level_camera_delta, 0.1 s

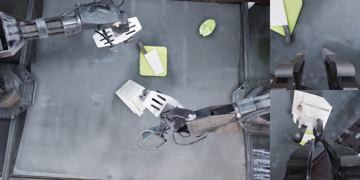R 59 799 144, -38 82 42, -75 -54 37, 14. L -48 862 337, -1 100 5, -90 1 -43, 29. Camera 973, 1 98 20, 100 -1 0

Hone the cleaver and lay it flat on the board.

R496501499500500501486 L500500500500500500499
